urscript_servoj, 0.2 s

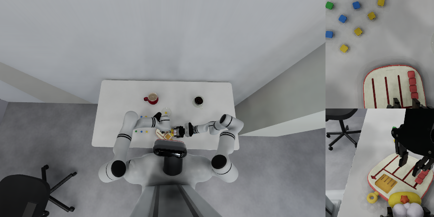R joints 56 89 -32 67 58 39 -172, 235 -86 26, 3 70 -71, 100 -4 0, 52. L joints -78 -113 156 70 111 66 52, 252 -1 56, 0 -3 -100, 63 -77 2, 26. Camera 46 22 1264, 30 -1 -95, -3 -100 0
servoj([0.9844, 1.5503, -0.5621, 1.1646, 1.0111, 0.6851, -3.0068]) # right
rq_move(40) # right
servoj([-1.3630, -1.9738, 2.7183, 1.2179, 1.9373, 1.1582, 0.9125]) # left
rq_move(147) # left

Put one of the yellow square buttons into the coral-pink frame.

rq_move(64) # right
servoj([-1.3156, -1.8793, 2.7839, 1.3384, 1.9443, 1.1255, 0.9580]) # left
